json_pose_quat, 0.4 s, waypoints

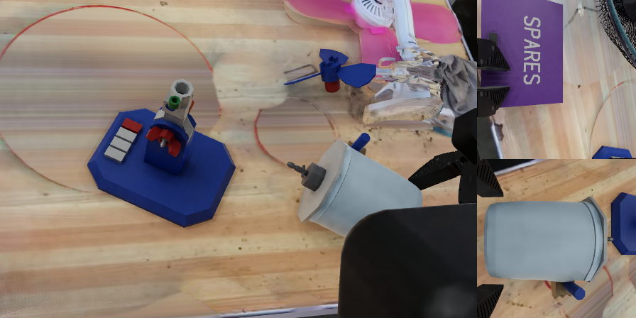R 353 -268 47, 17 42 -89, 88 -47 -6, 107. L 272 381 73, 49 -12 -86, -23 -97 0, 21. Camera 4 201 850, 48 -26 -84, -16 -96 21
{"right": {"position": [0.353, -0.268, 0.047], "rotation": [0.144, -0.838, -0.493, -0.185], "gripper": 0.107}, "left": {"position": [0.272, 0.381, 0.073], "rotation": [0.029, 0.958, -0.114, 0.261], "gripper": 0.021}}

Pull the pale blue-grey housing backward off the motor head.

{"right": {"position": [0.355, -0.260, 0.033], "rotation": [0.146, -0.838, -0.493, -0.184], "gripper": 0.086}, "left": {"position": [0.270, 0.381, 0.070], "rotation": [0.030, 0.959, -0.113, 0.257], "gripper": 0.020}}
